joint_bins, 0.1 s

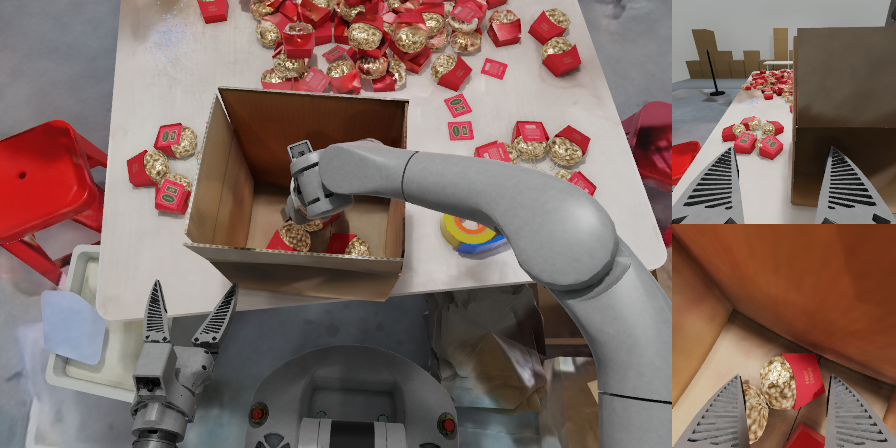R joints 48 -3 -121 -74 154 -30 -43, 553 97 61, 28 12 -95, 39 -92 0, 109. L joints 127 -4 -9 -164 -5 17 -5, 345 270 193, 94 2 -35, 2 -100 -1, 119. Camera 168 11 979, 36 4 -93, 4 -100 -2

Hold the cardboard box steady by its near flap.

137 124 133 121 136 124 122 235 128 128 128 128 128 128 128 253
